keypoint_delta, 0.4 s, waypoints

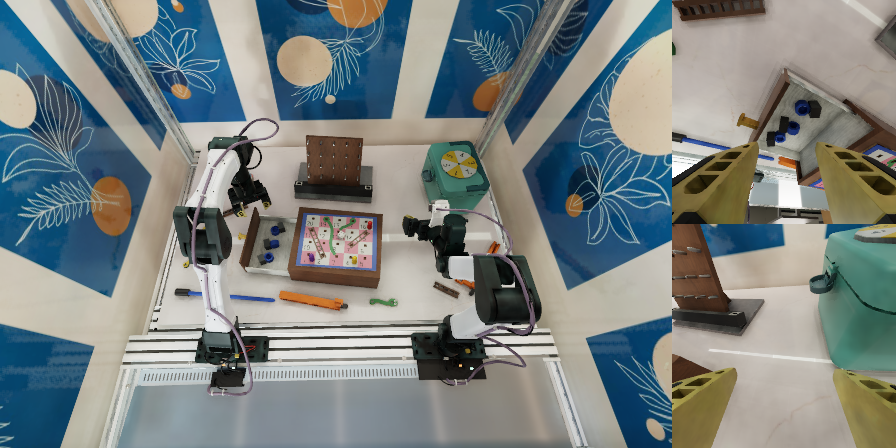R 270 883 532, -21 42 88, 98 13 17, 93. L -258 835 530, 9 99 -12, 92 -3 39, 56. Camera 973, -1 87 50, 100 1 0

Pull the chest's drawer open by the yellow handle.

R500500500500500500500500500 L555522489491504508471501546
